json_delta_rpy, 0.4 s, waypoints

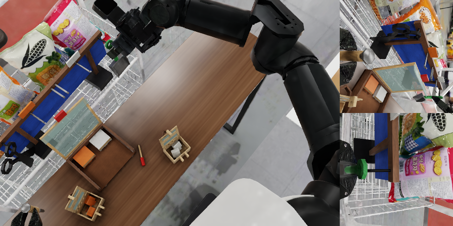R 670 -269 193, 52 7 -85, 12 -99 0, 14. L 502 234 161, 62 -65 -44, -73 -69 -1, 18. Camera 169 43 1054, 24 -29 -93, -76 -65 0

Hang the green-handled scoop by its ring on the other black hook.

{"right": {"position": {"x": 16.8, "y": 0.1, "z": -8.1}, "rotation": {"roll": -0.2, "pitch": -2.4, "yaw": 0.0}, "grip": 0.00}, "left": {"position": {"x": 0.0, "y": -0.2, "z": 0.0}, "grip": 0.00}}
